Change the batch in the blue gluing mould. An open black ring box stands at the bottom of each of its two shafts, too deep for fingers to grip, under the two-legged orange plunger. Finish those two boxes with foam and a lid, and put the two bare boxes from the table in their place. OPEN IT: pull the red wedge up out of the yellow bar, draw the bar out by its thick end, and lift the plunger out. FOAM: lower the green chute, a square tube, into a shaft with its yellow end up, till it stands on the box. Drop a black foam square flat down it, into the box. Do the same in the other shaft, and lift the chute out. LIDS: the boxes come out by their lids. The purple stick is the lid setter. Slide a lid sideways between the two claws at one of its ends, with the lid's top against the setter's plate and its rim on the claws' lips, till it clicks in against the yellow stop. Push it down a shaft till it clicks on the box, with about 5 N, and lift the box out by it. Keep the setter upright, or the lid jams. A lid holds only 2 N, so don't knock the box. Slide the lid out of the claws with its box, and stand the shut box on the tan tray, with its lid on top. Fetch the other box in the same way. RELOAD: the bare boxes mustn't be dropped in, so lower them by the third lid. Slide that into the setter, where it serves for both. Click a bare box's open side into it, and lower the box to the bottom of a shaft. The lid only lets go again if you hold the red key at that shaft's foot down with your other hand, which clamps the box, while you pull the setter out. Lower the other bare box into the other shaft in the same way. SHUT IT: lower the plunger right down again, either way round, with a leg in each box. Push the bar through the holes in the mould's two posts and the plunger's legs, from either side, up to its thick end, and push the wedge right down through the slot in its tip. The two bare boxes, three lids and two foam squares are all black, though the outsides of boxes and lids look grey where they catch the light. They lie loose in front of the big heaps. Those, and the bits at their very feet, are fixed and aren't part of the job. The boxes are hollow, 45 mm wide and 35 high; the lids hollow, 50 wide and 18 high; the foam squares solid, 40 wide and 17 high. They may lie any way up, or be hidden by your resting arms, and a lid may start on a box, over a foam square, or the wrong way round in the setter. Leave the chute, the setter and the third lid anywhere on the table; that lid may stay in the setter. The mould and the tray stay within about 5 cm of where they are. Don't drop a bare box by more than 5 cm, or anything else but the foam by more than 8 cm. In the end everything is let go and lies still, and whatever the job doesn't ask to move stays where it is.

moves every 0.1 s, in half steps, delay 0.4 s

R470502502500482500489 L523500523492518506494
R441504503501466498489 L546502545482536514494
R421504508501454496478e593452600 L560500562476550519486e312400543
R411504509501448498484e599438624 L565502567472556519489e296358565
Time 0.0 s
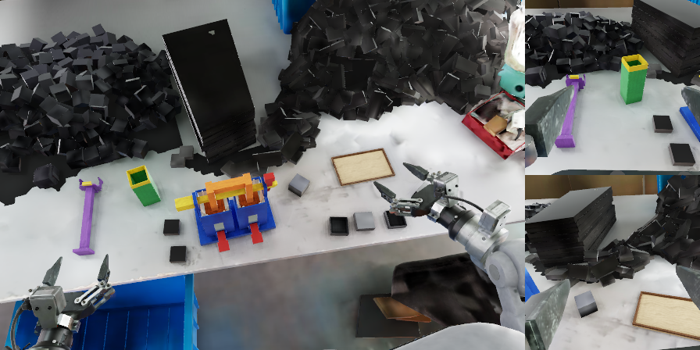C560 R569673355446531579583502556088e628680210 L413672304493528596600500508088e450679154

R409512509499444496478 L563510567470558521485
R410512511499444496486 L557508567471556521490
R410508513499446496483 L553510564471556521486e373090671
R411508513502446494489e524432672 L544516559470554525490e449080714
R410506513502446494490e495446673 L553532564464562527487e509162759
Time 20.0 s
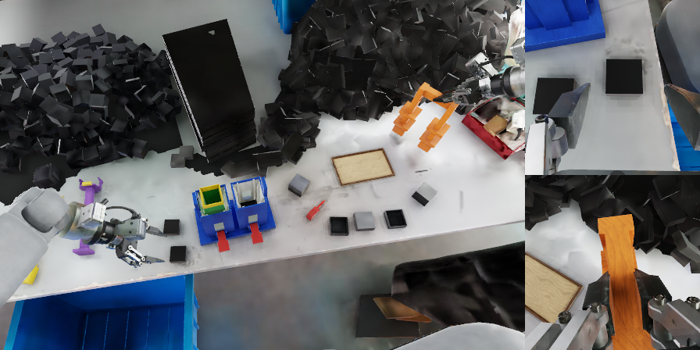C560 R614684418452577542566499576020e648624294 L437719320562578504506500400063e395609246

R496536501 L535564495
R498526501 L528550495
R500512500501500498529 L513526499499500502465
R502508501501500498529 L505512497499500502465
R501506498500500500524 L502502501500500500474
R503506497500500500508 L502500501500502500491
R502506499
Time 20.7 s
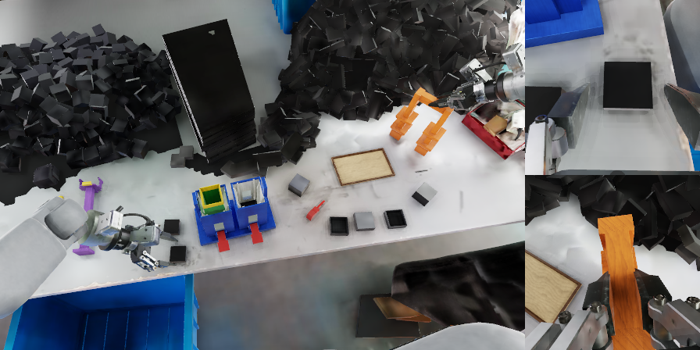C560 R614689418451577541565500576022e648625295 L442729320562578504506501400059e397613249

R502504499
R501504498
L502502501500500500506
hold
hold
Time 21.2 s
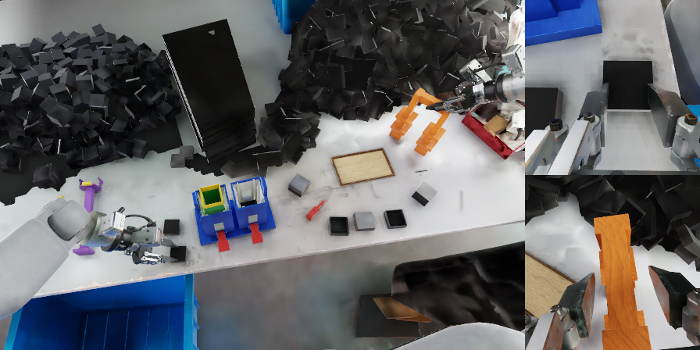C560 R614689418452577542565500576048e648625295 L443730320562579504506501400032e397613250

hold
R511474490 L501458502
R524446481 L501418502
R530434481 L504380507502498499500
R525436486 L508368508501496498500
R510462492 L513360512501496498500
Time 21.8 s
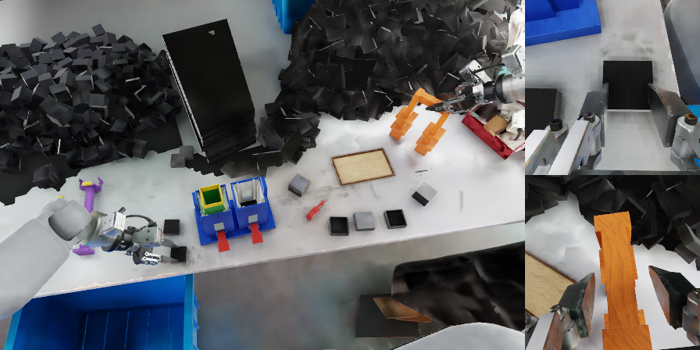C560 R614690418452577541565500576048e648625295 L443729320561579504506500400032e397612249

R502482501 L515360514502496501500
R498496501 L530368527502492501500
L543376539502490499500
L567414557502488499500
L584448574502486501500
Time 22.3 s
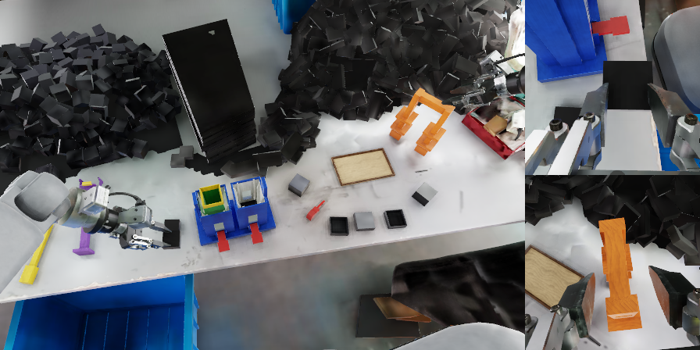C560 R619679414452577542565500576048e651622291 L444700322561579505509499400032e395600241

L590482574500486500500
L584496574500486500500
L550522545500492500500
L525534521
L503528505
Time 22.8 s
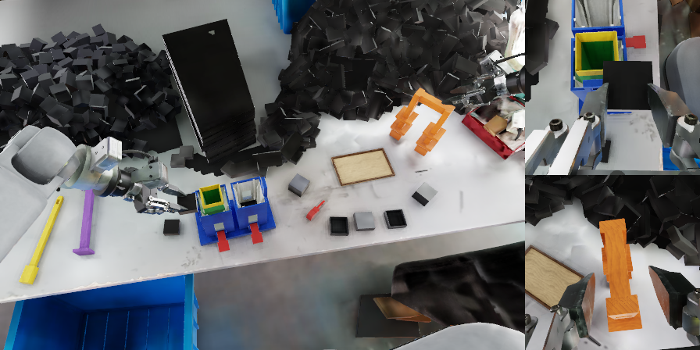C560 R619679414452577542565500576048e651622291 L459678336560579513521500402032e399591244

L502512501
hold
hold
hold
L496512499
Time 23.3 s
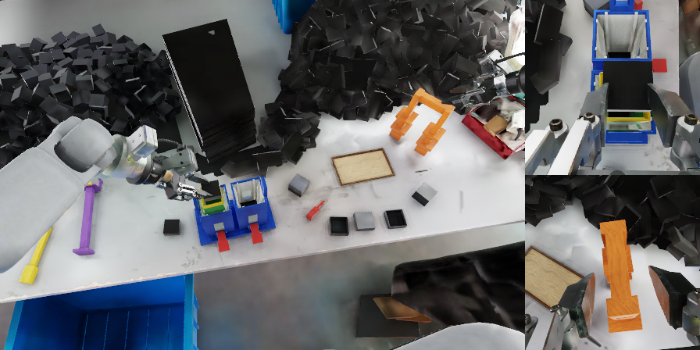C560 R619678414452577542565500576048e651622291 L469682344560578516525500403032e403592253

L494522498
L492530498
L492530498
L494518498499498502514
L499508498499498502512
L501500498500500500509
L501498498
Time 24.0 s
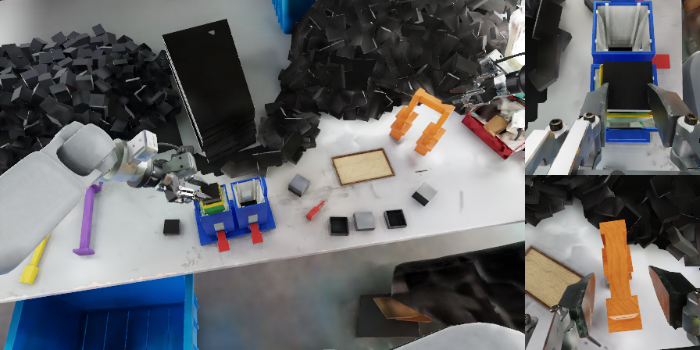C560 R619678414452577542565500576048e651622291 L468686344560578516525501403032e403593253

L498492499
L498486499
L500486500500498500509
L500488500500498500509
L502492501501500498507
